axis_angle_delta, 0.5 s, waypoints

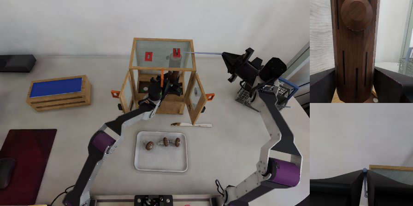R 522 -292 378, 83 56 1, 1 -1 -100, 6. L 561 -108 205, 84 -54 0, -54 -84 0, 51. Camera 5 1 848, 52 -1 -85, -1 -100 1

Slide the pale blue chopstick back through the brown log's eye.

right position: 1.6 -0.2 -0.4; rotation: 0.00 0.51 0.86 0.8; gripper: 0.0
left rotation: 0.14 0.43 0.89 0.1; gripper: 1.0
